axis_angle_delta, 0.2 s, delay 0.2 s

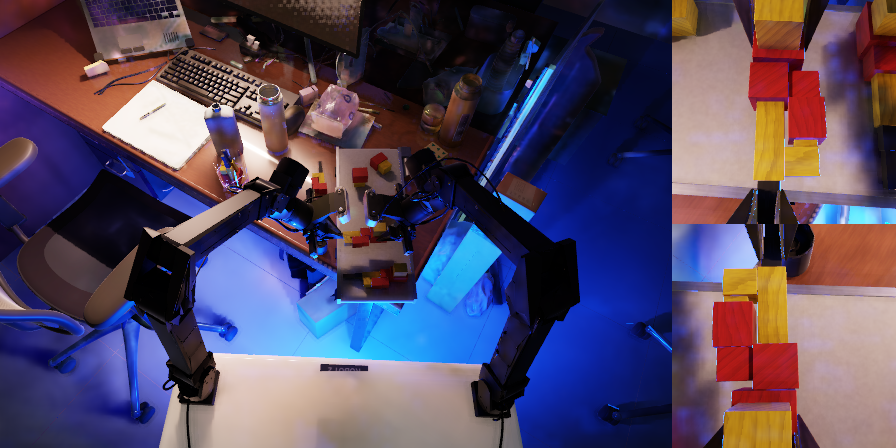R 325 -68 98, -4 55 -83, 100 8 1, 28. L 319 34 97, 5 -69 -72, -99 -10 3, 10. Camera -137 27 897, 52 1 -86, 4 -100 1

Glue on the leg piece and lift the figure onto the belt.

right position: -1.8 -3.9 -1.5; rotation: 0.80 0.04 -0.60 1.4; gripper: 1.6
left position: -1.3 -4.4 -1.4; rotation: -0.31 -0.76 -0.57 2.3; gripper: 0.0
